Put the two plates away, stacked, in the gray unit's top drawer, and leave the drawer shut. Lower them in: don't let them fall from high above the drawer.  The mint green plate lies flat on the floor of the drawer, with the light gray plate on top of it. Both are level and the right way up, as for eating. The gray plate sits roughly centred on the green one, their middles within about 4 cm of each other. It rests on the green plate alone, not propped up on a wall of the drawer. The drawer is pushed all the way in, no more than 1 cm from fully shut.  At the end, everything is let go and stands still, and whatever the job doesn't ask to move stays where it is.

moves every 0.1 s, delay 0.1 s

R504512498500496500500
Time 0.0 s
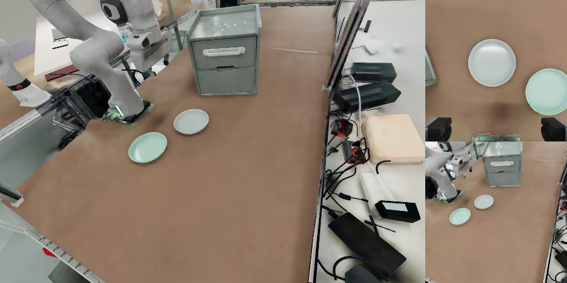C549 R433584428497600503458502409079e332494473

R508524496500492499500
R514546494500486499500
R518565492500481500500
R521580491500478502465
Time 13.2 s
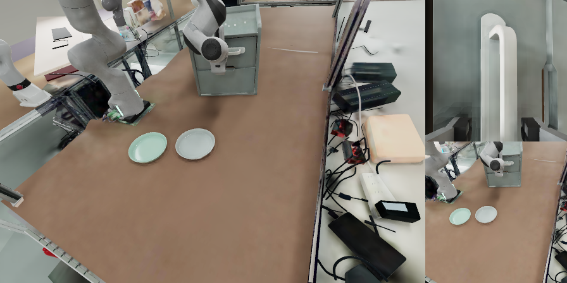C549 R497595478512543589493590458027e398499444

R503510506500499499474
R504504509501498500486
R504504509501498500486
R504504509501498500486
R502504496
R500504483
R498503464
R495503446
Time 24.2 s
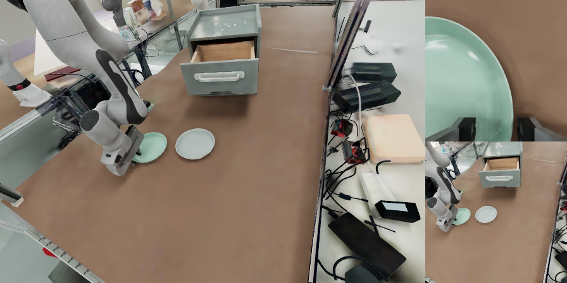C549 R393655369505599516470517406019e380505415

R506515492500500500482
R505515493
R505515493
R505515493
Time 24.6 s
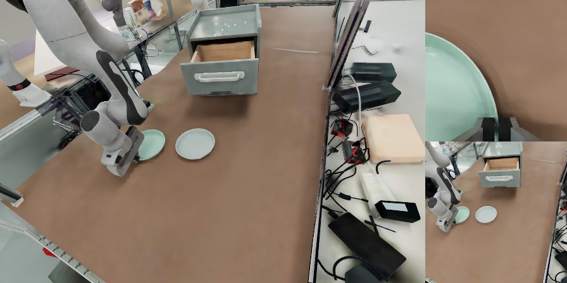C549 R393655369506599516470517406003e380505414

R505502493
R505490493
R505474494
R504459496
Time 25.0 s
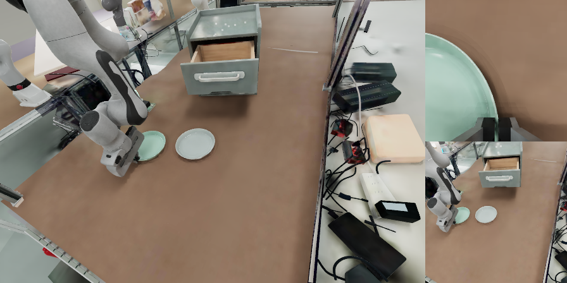C549 R393653367506599515471516406003e379503417

R503451499
R503449501
R501460506
R500471510502500503498
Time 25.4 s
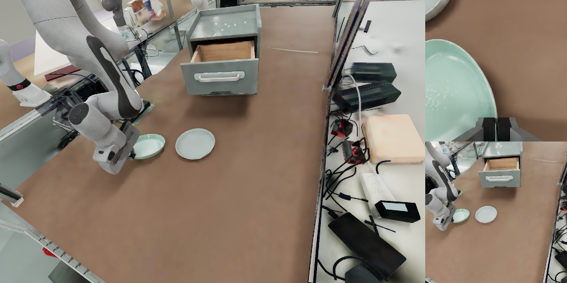C549 R395640364508599515471516406002e376499424

R499484511502500503498
R498492510502500503498
R498497509502500504498
R498498508502500504498
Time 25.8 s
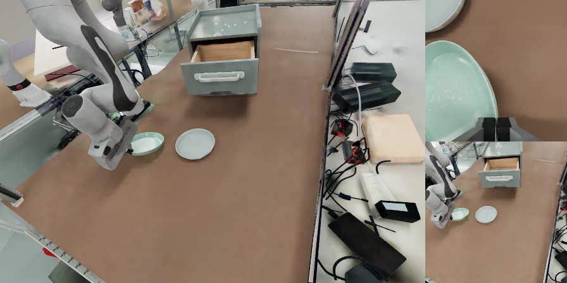C549 R394638365508599515471517406002e375496427

R499498507502500504498
R499497507502500503498
R499497507502500503498
R499497507502500503498
R499497507501500503498
R499497506501500503498
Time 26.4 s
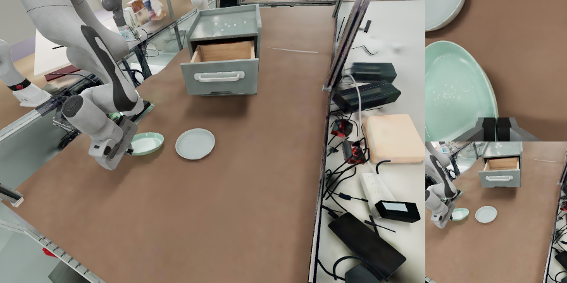C549 R394638366508598515471517406002e375496427

R500497506501500503498
R500497505
R500497505
R499497504
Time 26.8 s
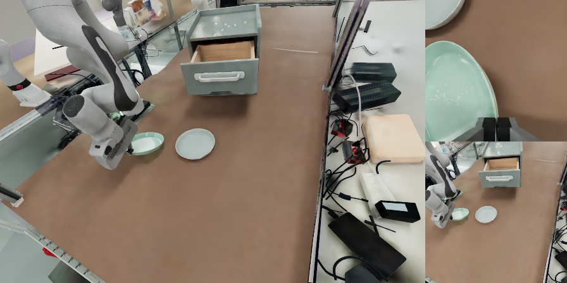C549 R394638366507599515471517406002e375496427

R499497504
R499497504
R499497504
R500497504
R500496504
R500497503
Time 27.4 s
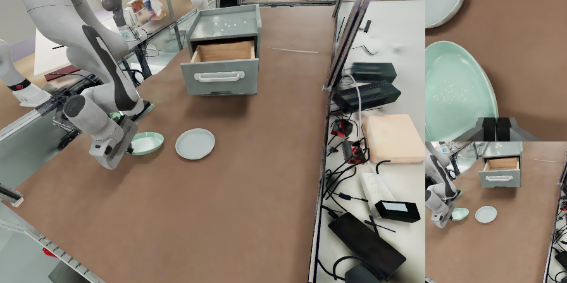C549 R394638366506599516471517406002e375496427

R500497503
R499498502
R500498502
R500498502
R500498502
R500498502
R500498502
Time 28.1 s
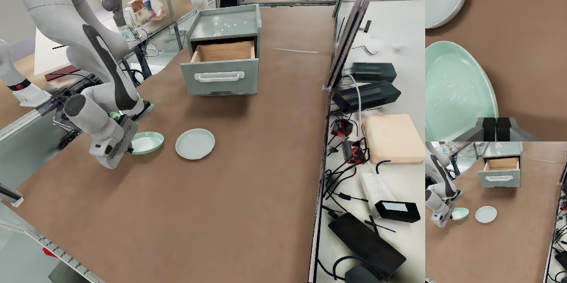C549 R394637367506599516471517406002e375496428

R500498502
hold
hold
hold
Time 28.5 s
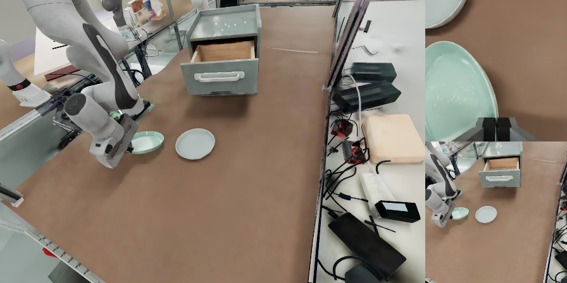C549 R394637367505599516471517406002e375496429

hold
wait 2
R506488498500503500498
R512474497499506501498
R522452496498511501498
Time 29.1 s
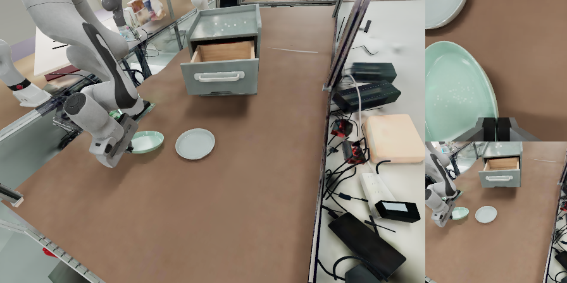C549 R396634367504599516467517407002e373494433

R531434496497514501498
R537422497497516501498
R540417499496517501498
R541418502496517501498
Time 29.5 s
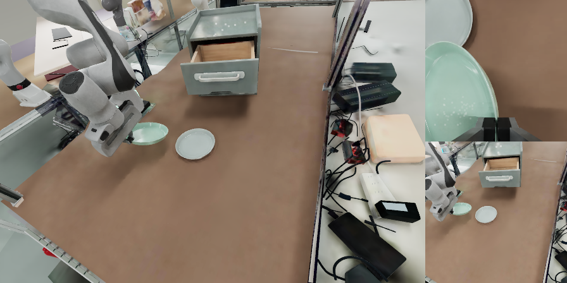C549 R406612367504599513451513414002e367490446

R542422504497516501498
R544426508497516501498
R546428509497515502498
R549431513497515502498
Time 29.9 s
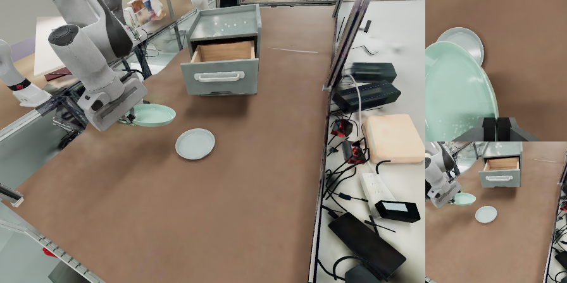C549 R417591371505599509438510422002e360488458

R551432517497515502498
R553436522497514502498
R555438525498514502498
R556443530498513502498
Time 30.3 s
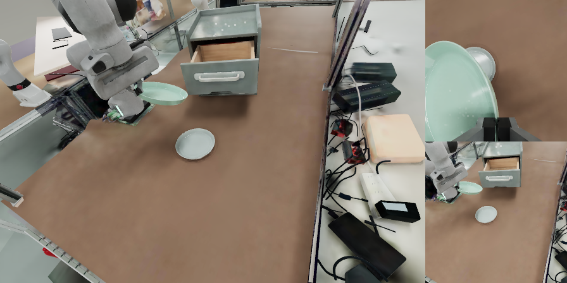C549 R431571379504600505425506434002e357488465

R558446534498513502498
R559453540498513501498
R560458544498512501498
R559466548499511501498
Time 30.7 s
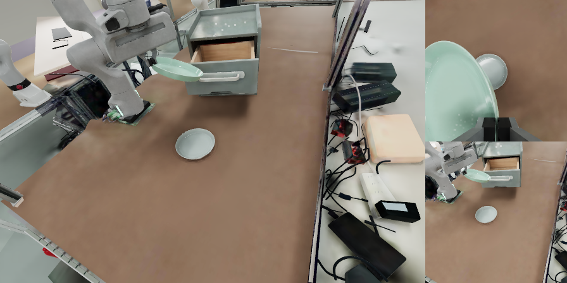C549 R449555394501600501415502447002e357488469

R557472549500511501498
R554481549500510501498
R552487548501509500498
R550496547501507500498
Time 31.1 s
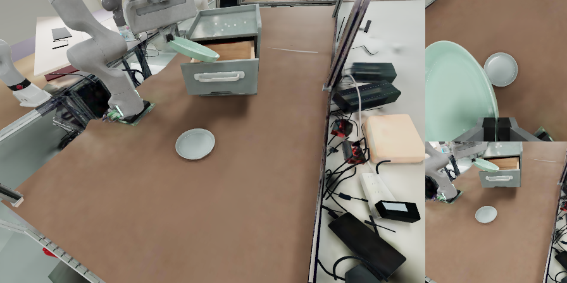C549 R462548410500600497409499458002e358488471

R548501545502505500498
R546508543504503500498
R545513542504501500498
R544518540505499500498
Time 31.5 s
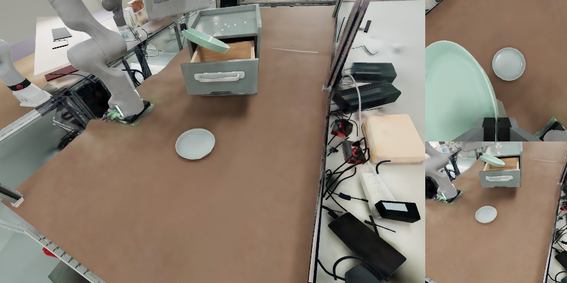C549 R470549424498600495407497463002e360488472

R543522540505498499498
R541527538505498498498
R539531538505498498498
R534537535505499498498
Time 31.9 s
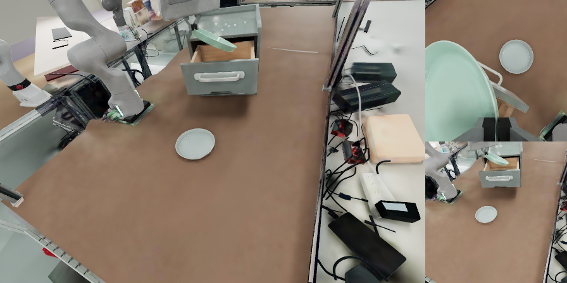C549 R477555435498600496407496463002e363488470

R529543534505499498498
R524549530504499498498
R520552528504499498498
R517553527504498498498
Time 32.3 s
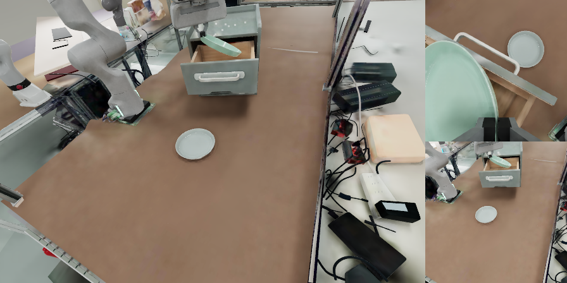C549 R481567444498600496407497463002e367488468

R516553526504498498498
R516552526504499498498
R516552525503499498498
R516549524503499498498
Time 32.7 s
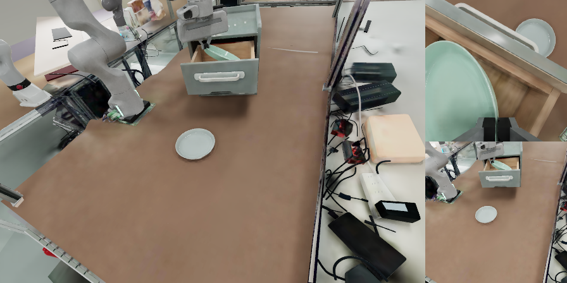C549 R481581451498600497407498463002e371488467

R515546522503499498498
R513542518502499501498
R512540514501499503498
R510538510500499507498
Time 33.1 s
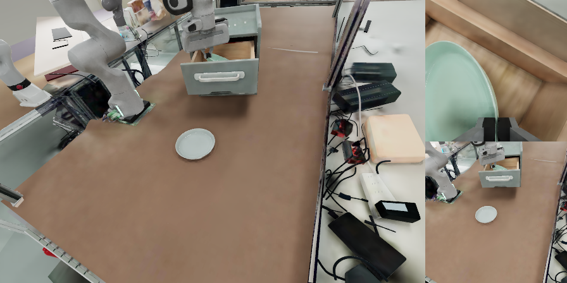C549 R481590454496600496407495463002e375489464

R510537507499499509498
R509537506499499511498
R509536506500499513498
R511532507501499512498
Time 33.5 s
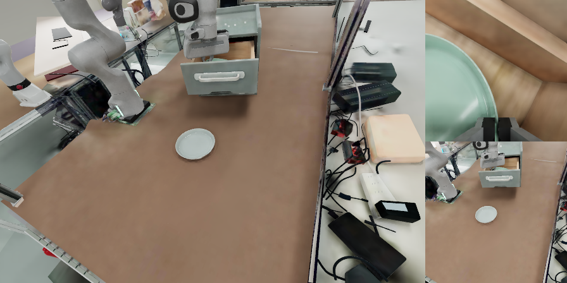C549 R479599454486598489408483463003e381490460

R513528507502499511497
R514523507502500508497
R514519507503500506497
R514514507504500504528
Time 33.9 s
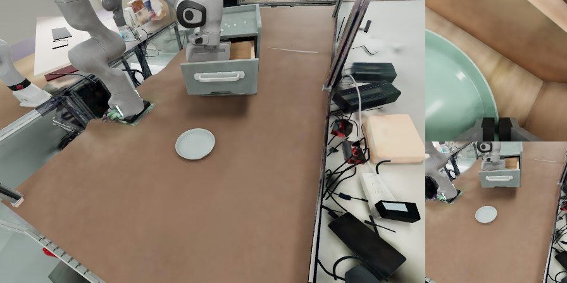C549 R479605454477596487410474464006e388492456

R513510506504499502528
R513508506504499501523
R513507506504499501500
R513507506504499501500
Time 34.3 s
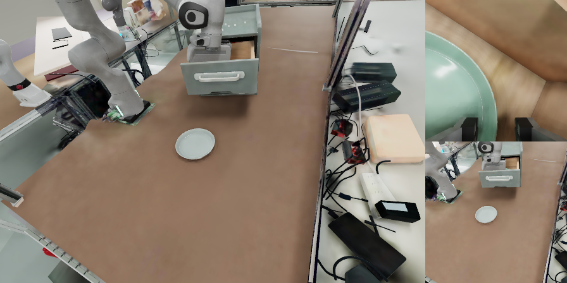C549 R479605454477596487411473464032e389493456

R512507506504500501500
R512508506504500501500
R512508506504500501500
R512508506504499501500
R512508506504499501500
R512508506504499501500
R512508506504499501500
R512508505504499501500
R511508505504499501500
R509507503503500501500
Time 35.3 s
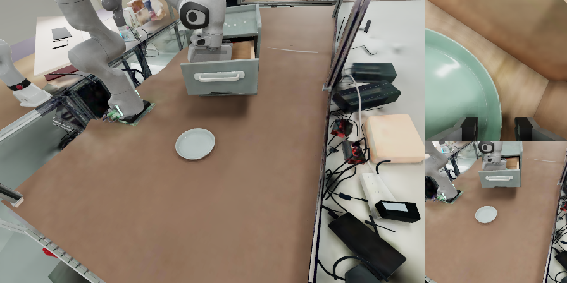C549 R481606455477597488411474464032e390493455

R506506503
R504504502
R503503502
R503503502
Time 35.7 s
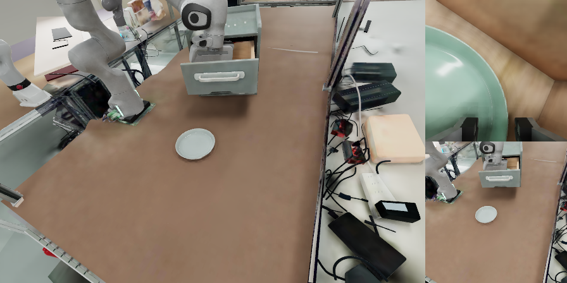C549 R481606455477597489411474464032e392494454

R503503502
R503503502
R503503502
R503503502
R503503502
R503503501
R502502501
hold
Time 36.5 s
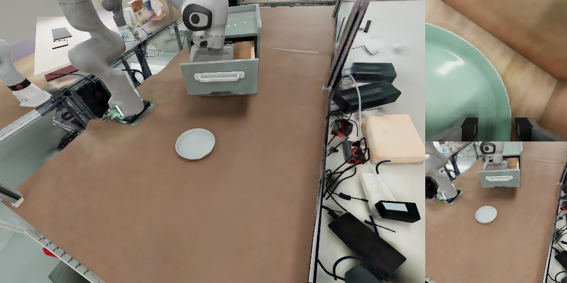C549 R482607455476597490411474463032e392494454

hold
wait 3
R499485497501499497500
R499471495503499493500
R498453492505499488500
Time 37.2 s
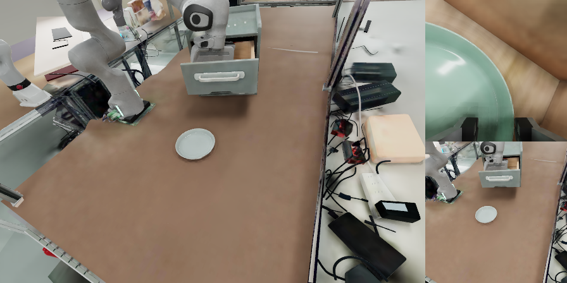C549 R483606455477597490411475463032e391494454

R495438489507500485500
R490427480506500484500
R484423474504500485500
R472429461503500488500
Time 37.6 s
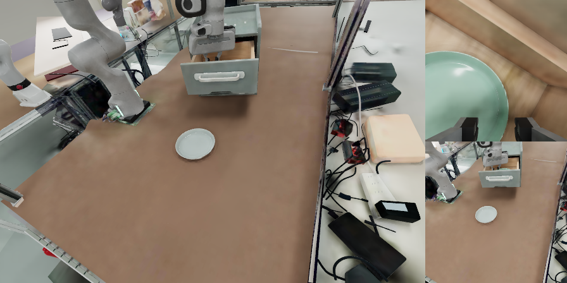C549 R486587451490599496408489461032e381490460

R464436453503500491500
R455456442503500493500
R450473436503500493500
R447498435504500493500
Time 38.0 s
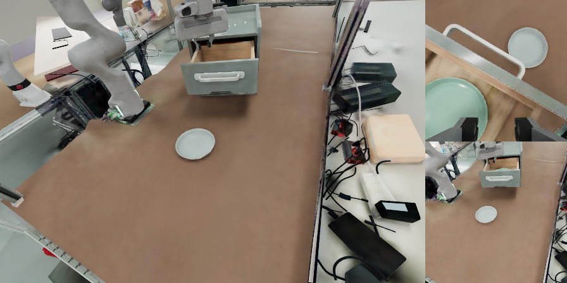C549 R476569431497600498408496461032e367488466

R446516437504501493500
R449533443503501493500
R452545447503500492500
R456554454503500492500
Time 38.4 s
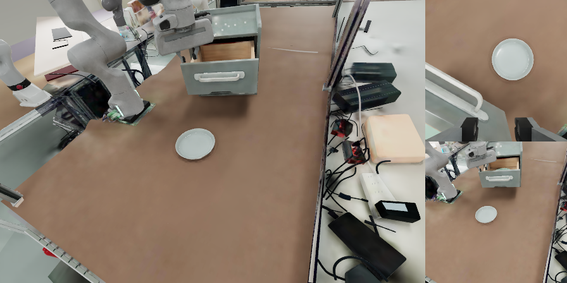C549 R464576413499600500408499461032e364488465

R459559457503500491500
R463565460503500492500
R467570462503501492500
R471574463503501493500
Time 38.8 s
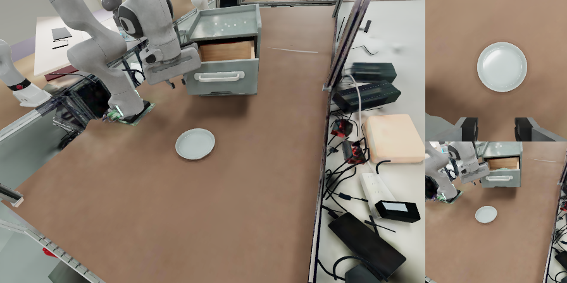C549 R452593400505600502408505461032e366488460

R473576464502501493500
R475578466502501493500
R475579467502501493500
R477576469502501494500
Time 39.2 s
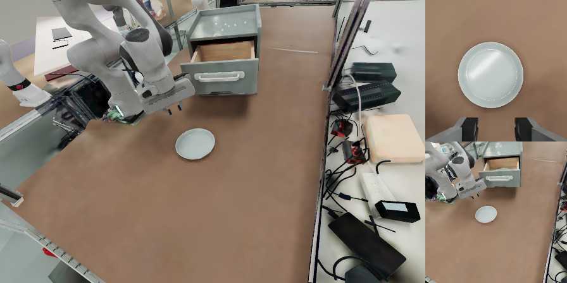C549 R444619389511599506409512461032e377491446

R478573470501501495500
R482561474500501496500
R487550477499502496500
R493535481499502496500
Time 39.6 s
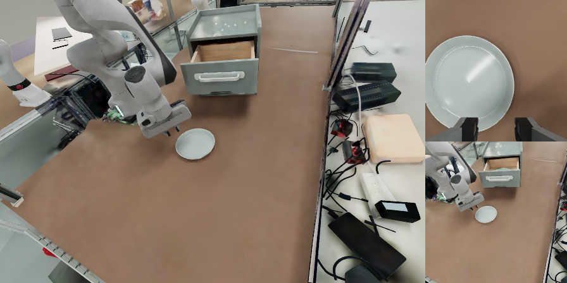C549 R438636383512599507409514461032e386497434

R496523486499502496500
R498511490499501496500
R499503492498501496500
R499499494498502497500
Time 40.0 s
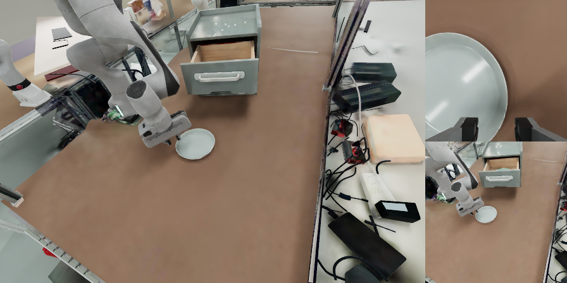C549 R438643381513599509409515461032e390501428

R498498494498502497500
R497498495498502497500
R497498495498502497500
R497499496498502497500
R496499495498502497500
R496499495498502497500
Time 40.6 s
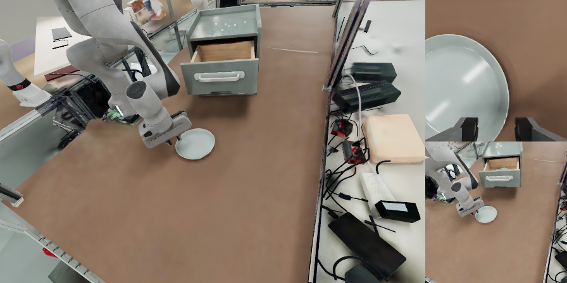C549 R438642381514599508409516461032e390501427

R496499495498502497500
R496499495498502498500
R496499495498502498500
R496499495498502498500
R497510494498502498500
R498521493498502498500
R499530493498502498500
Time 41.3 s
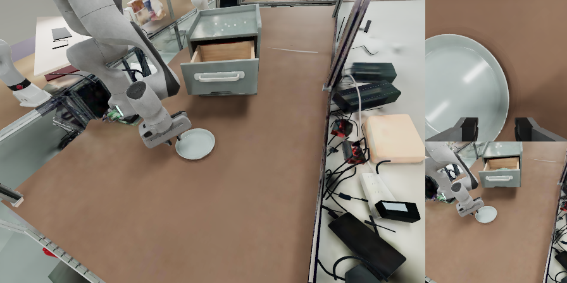C549 R438644381514599508409516461032e391502426

R499535493498502498500
R499532493498502497500
R499527492498502497500
R498518492498502497500
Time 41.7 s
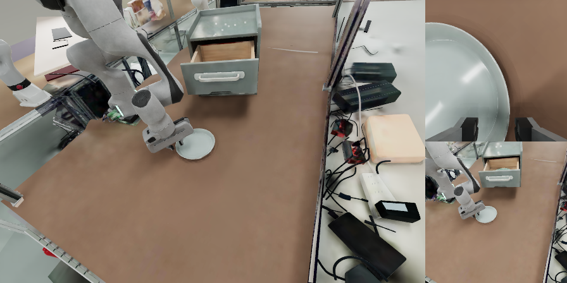C549 R439654381514599508409516461032e395508420

R498511492498502498500
R498506493498502498500
R498504493498502497500
R497503494497502497500
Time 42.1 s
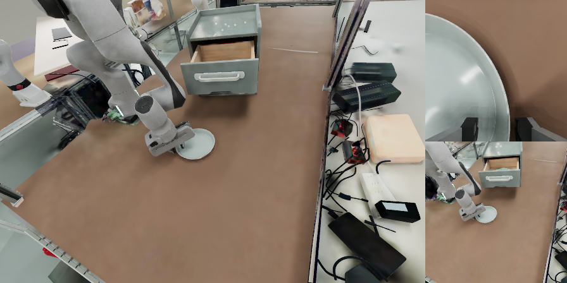C549 R439657380514599509409516461032e396510417

R496504494497502498500
R496505494497502498500
R496506494498502498500
R497504494498502498468
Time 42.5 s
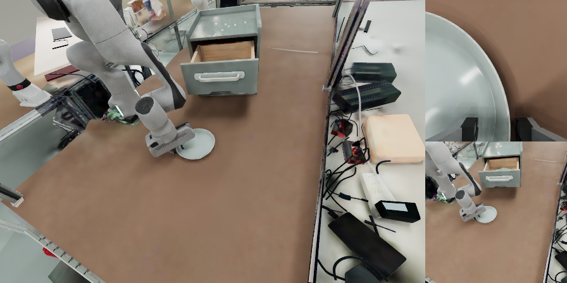C549 R439658380514599508409516461032e396511416

R497503494498502498468
R497502494498501498485
R496499495498501498492e497503494
R496499495498502498492
